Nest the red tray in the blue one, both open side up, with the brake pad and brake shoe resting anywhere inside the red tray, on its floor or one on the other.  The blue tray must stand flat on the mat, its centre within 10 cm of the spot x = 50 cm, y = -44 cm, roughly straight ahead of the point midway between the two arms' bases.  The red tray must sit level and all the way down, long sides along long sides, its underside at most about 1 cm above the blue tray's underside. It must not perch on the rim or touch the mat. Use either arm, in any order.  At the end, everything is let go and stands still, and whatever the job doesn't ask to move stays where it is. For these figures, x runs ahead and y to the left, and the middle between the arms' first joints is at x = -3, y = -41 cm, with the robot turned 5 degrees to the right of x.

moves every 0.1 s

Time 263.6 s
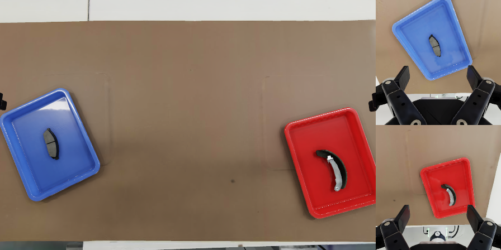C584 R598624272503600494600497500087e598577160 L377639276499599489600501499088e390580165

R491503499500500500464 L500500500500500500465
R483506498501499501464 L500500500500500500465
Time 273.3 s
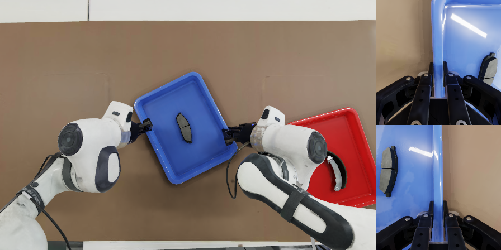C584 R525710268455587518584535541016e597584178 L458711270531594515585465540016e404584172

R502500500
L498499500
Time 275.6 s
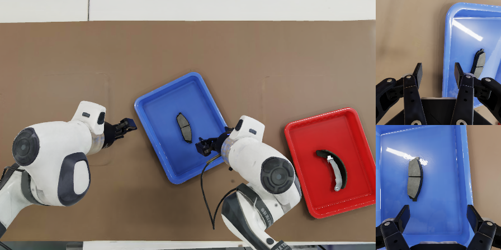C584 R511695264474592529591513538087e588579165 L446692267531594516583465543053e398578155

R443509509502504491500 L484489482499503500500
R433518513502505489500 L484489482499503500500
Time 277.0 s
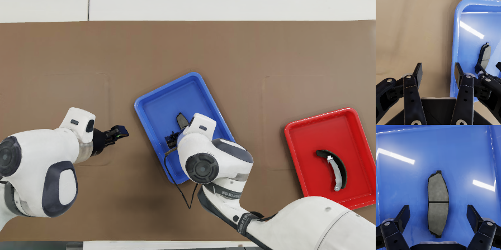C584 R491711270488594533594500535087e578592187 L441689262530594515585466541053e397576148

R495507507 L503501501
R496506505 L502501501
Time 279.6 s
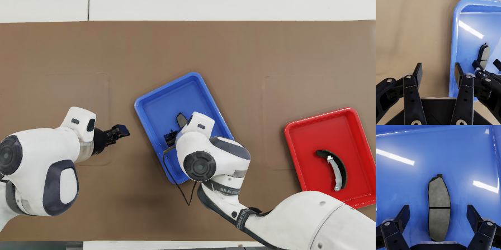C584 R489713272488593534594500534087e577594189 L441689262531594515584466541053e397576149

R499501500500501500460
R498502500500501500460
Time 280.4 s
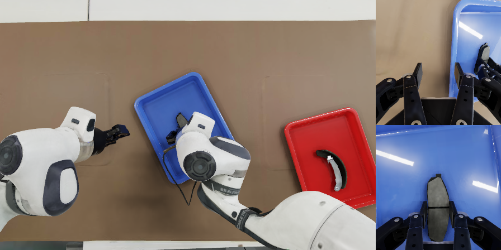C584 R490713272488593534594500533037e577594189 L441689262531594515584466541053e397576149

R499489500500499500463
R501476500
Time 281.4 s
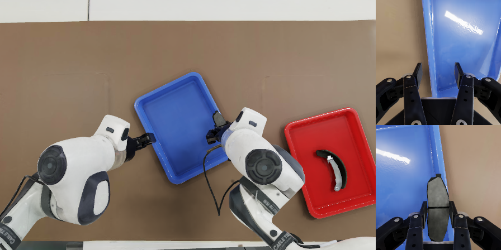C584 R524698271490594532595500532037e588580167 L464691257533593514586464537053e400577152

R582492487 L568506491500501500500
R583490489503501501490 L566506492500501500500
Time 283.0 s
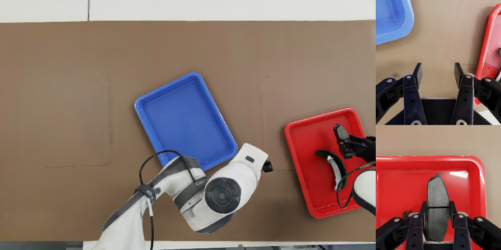C584 R622700259491594534597501525037e601575146 L549697238541591509588458524053e429595176

R524534505 L568505501
R513532510 L568505502501499502500
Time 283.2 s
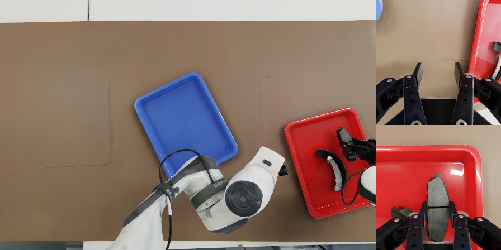C584 R626705258490594533597502525037e602575150 L559698235541591509588458523053e435600178

R506526513 L563504503
R504519515 L557504505502498502500
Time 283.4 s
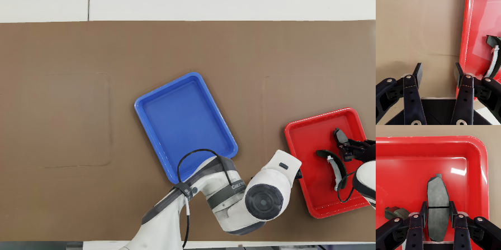C584 R626709257490594532597502525037e603576154 L569699233542591508588458522053e441606179

R504512516 L547503508502497502500
R505508516503499499490 L539502511502497503500
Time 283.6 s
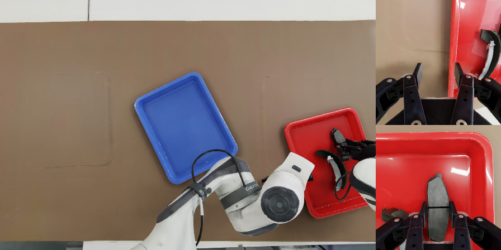C584 R625711257490594532597502525037e603576156 L575700232542591507588458522053e445610179

R506505515503500499490 L527500513502497503500
R506504515503500499490 L519498515503496503500
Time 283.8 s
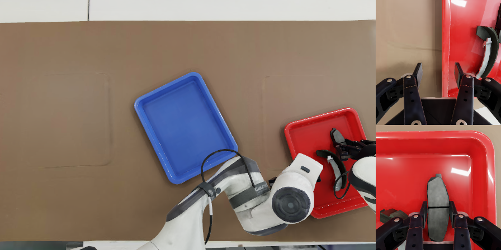C584 R625712257490594533597502525037e603576157 L581701231542591507588458522053e450615179

R506503515 L509497516503496502500
R506502514 L503496516503496503500
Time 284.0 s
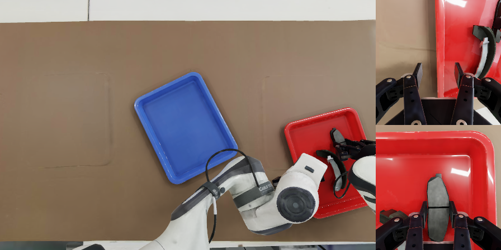C584 R625712258490594533597502525037e603576157 L583701231542591507588458522053e451617179

R506502514 L498495515502496503500
R506502514 L496494514502496503500
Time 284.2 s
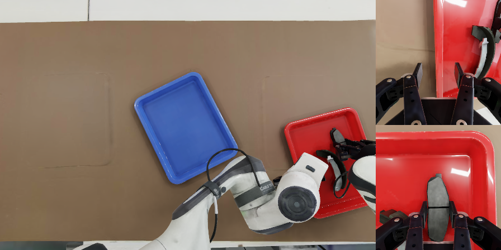C584 R625712258490594533597502525037e603576157 L584701232542591507588458522053e452618179

R506502514 L495494514502496503500
R506502512 L495495513502496503500
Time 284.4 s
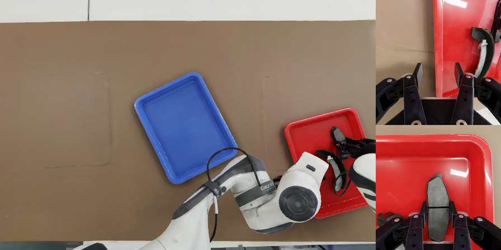C584 R626713259490594534597501525037e603577158 L584701232541591508588458522053e452618179

R504502509 L496496511502497502500
R503502504 L498498507
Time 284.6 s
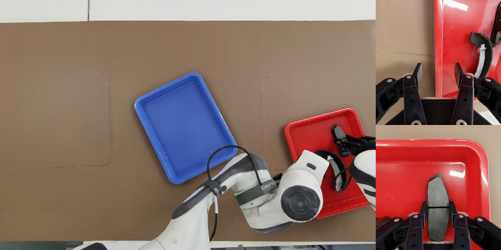C584 R627713261490593535597500525037e603577160 L583700234540591510588459523053e452618179

R501502501 L499500503
R500502498
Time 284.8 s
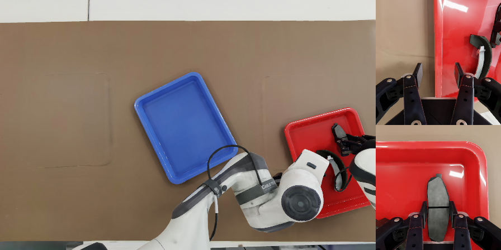C584 R627713262490593535597500525037e603577161 L583700235540591510588459524053e452619179

R500502497
R500502497
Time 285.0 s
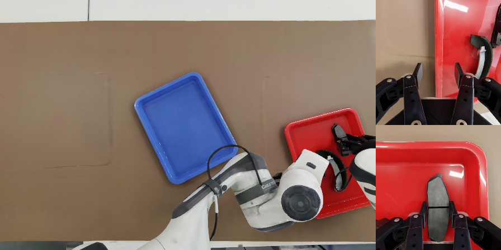C584 R627713262490593535597500525037e603577161 L583700235539591510588459524053e452619179

R500502497
R500502497
R500502497
R500502497
R500502497
R500502497
R500502497
R500502497
R500502497
R500502497
R500502497
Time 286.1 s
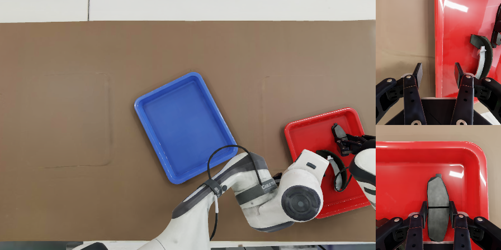C584 R627713262490593535597500525037e603577161 L583700235539591510588459524053e452619179

R500501497499500500515
R500501497499500500515
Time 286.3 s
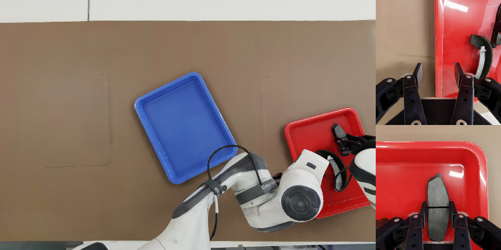C584 R627713262490593535597500525038e603577161 L583700235539591510588459524053e452619179

R500501497499500500515
R500501498499500500512
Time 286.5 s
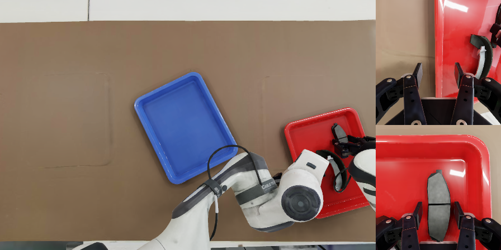C584 R627714260490594534597501525052e603577161 L583700235539591510588459524053e452619179

R499486503
R499476504
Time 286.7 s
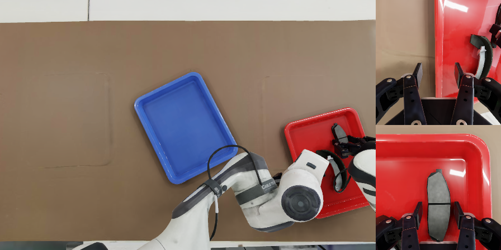C584 R627714260491594534597500525052e603577161 L583700235539591510588459524053e452619179

R506460500495499503500
R513445497490498507500
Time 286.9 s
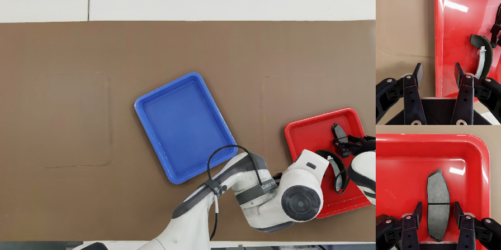C584 R627714260491594532597500526052e603577160 L583700235539591510588459524053e452619179

R527446491482498512500 L502504500
R541453487476497515500 L503508501
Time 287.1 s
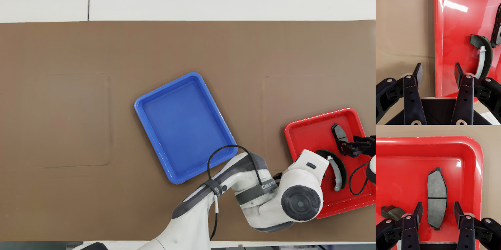C584 R630707258482596521595511528052e605576157 L583700235539591510588459524053e452619179

R552471483472497516500 L507517502
R557488484470497515500 L511525503
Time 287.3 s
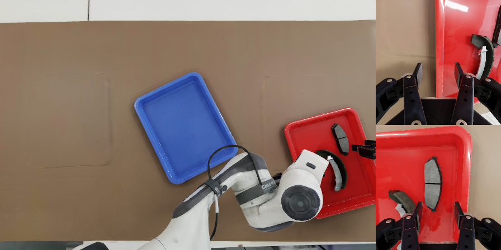C584 R636701254472596508593525527052e607577158 L583702235539591510588460524053e452620179

R546511490477497509500 L513528504
R533529496485497504500 L515527505
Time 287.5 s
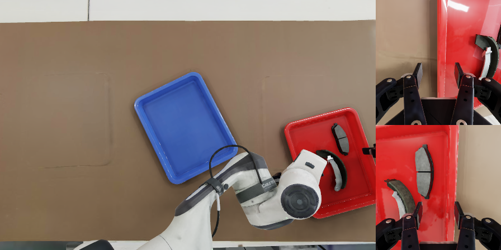C584 R643703252467594498591533524052e610579165 L584706235539592510588460524053e453622180

R517531499491497500500 L513521505
R505521499494497500500 L511515506
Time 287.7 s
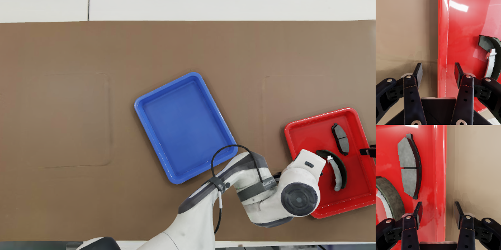C584 R645709251466594493591534523052e611581171 L585708235539592510588460524053e455625180

R502504503 L508509505
R502492506 L506505505
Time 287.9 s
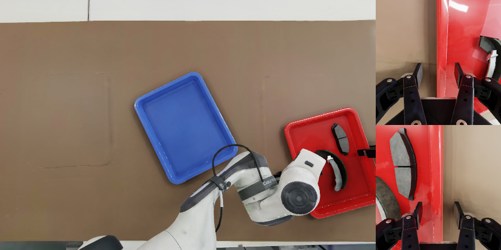C584 R645712250466594491591535523052e612583174 L586710235539591510588460524053e455626180

R501490506 L504503504
R502490505 L503502503
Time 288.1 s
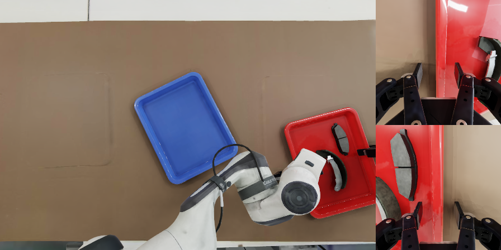C584 R645712251466594491591535523052e612583174 L586710235539591510588459524053e456627180

R502491504 L503502503
R502492502 L503503503
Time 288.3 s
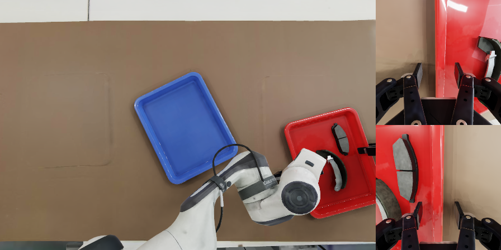C584 R645711252467594492591534524052e612583174 L587710236540591510588459524053e456627180

R502494498 L503503502
R502496496 L502503501
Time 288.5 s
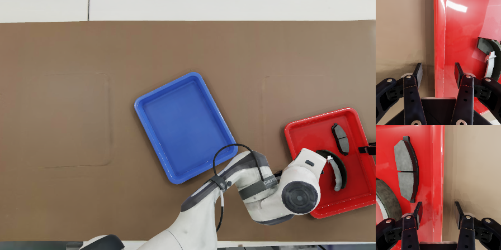C584 R645711253467594491591534525052e612583174 L587710236540591510588459524053e456627180

R502497496 L501502501
R500498497
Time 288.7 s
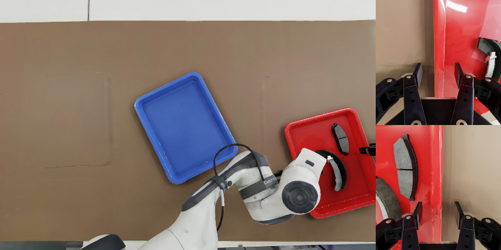C584 R646710252467594491591535525052e612583174 L587711236540591510588459524053e456628180

R499498498
R498499499
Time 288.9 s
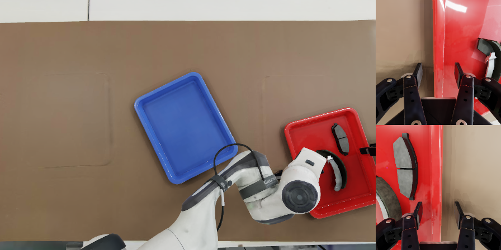C584 R646710252467594490591535525052e612583174 L587711236540591511588459524053e456629180

R498499499
R499499499
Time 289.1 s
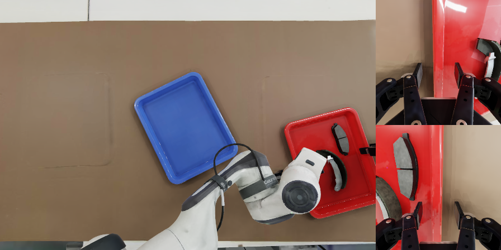C584 R645710252467594490591535524052e612583174 L588710236540591511588459524053e456629180

R499498499
hold
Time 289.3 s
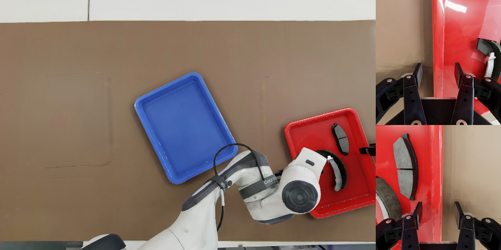C584 R645710252467594490591535524052e612583174 L588710236540591511588459524053e456629180

hold
hold
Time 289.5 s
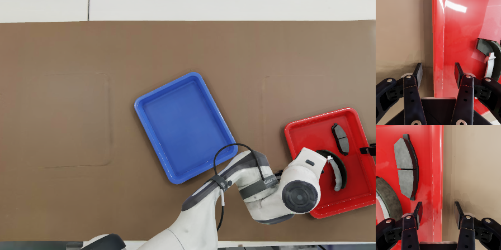C584 R645710252467594491591534524052e612583174 L587711236540591511588459524053e456629180

hold
hold
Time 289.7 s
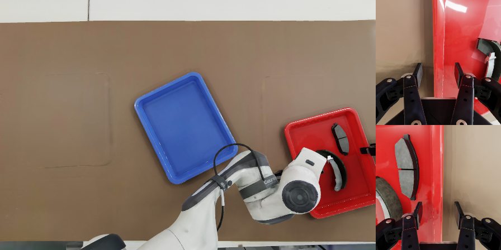C584 R645710252467594490591535524052e612582173 L587711236540591510588459524053e456629180

R499502499
R499502499
R499501499
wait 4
R500500500501500500460 L499499499500500500460
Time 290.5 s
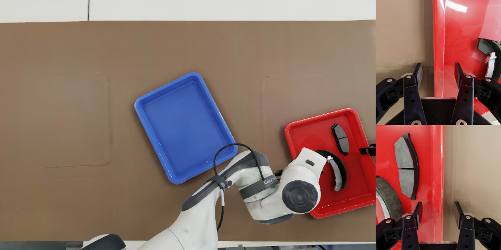C584 R645710251467594490591535524052e612582173 L587711236540591510588459524052e456629180

R500500500501500500460 L499499499500500500460
R500500500501500500460 L499499499500500500460
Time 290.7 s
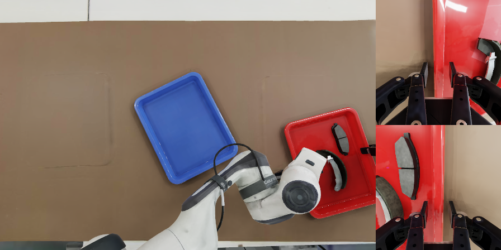C584 R645710251467594490591535524027e612582173 L587711236540591510588459524028e456629180

R500500501501500500465 L499499499500500500465
R501500501501500499481 L499500499500500500480
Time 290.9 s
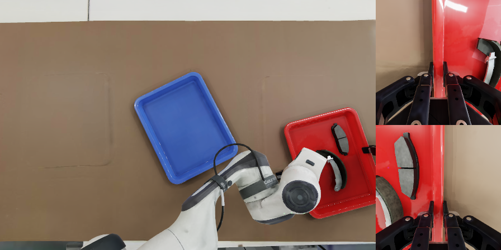C584 R645710251467594490591535524015e612582173 L587711236540591510588459524016e456628180

R501500501501500500484 L499500499500500500485
R500492502501500500484 L499491499500500500485
R499483502501500500484 L498482500500500500485
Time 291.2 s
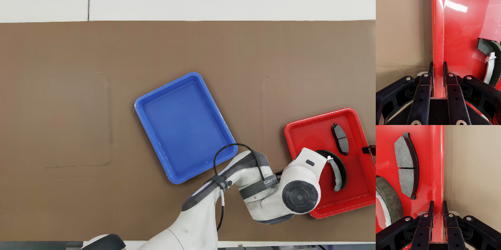C584 R645710251467594490591535524015e612582173 L587710236540591510588459523016e456628180

R493467504 L491467501
R486453506 L485453503
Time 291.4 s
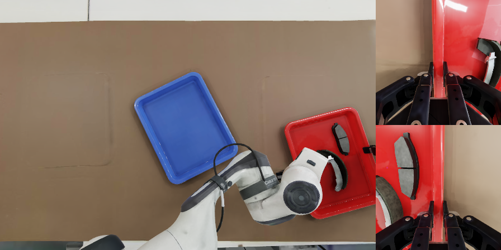C584 R644707251467594491591535524015e611581171 L587708236539591511588459523016e455626180

R464448511500499499490 L463449507500499500490
R444450516500498500490 L443450510499498500490
